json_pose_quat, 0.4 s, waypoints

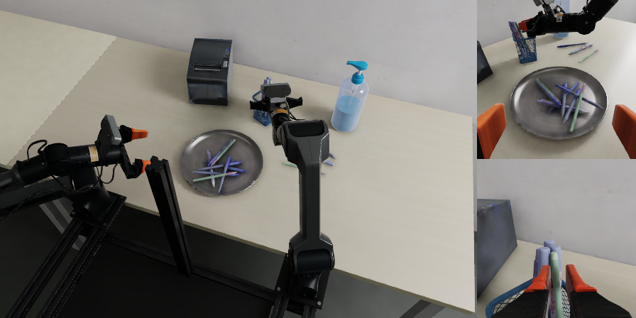R 528 -45 127, 90 43 -12, 43 -90 2, 16. L 127 177 193, 68 -66 -31, -70 -71 -3, 98. Camera -398 -278 1019, 56 21 -80, 36 -93 0
{"right": {"position": [0.528, -0.045, 0.127], "rotation": [0.140, -0.729, -0.172, -0.648], "gripper": 0.016}, "left": {"position": [0.127, 0.177, 0.193], "rotation": [0.209, 0.746, -0.317, 0.547], "gripper": 0.098}}

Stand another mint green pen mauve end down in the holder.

{"right": {"position": [0.493, -0.027, 0.166], "rotation": [0.123, -0.747, -0.232, -0.611]}, "left": {"gripper": 0.100}}
